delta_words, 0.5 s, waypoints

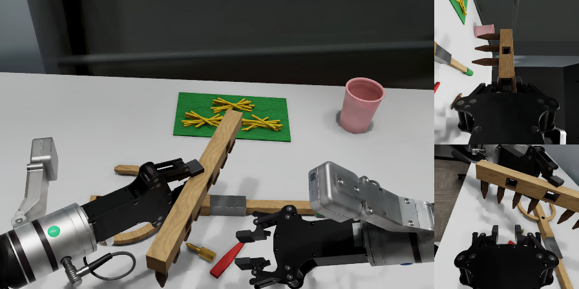R 58 466 296, -89 43 15, 8 -17 98, 25. L -9 427 370, 83 1 56, 1 -100 1, 24. Camera 577, 3 71 71, 100 -5 0

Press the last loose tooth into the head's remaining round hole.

R right 57 down 31 away 25 tipaway 2 ccw 20 tipright 26 open 1 L right 1 up 3 near 1 tipaway 0 close 24
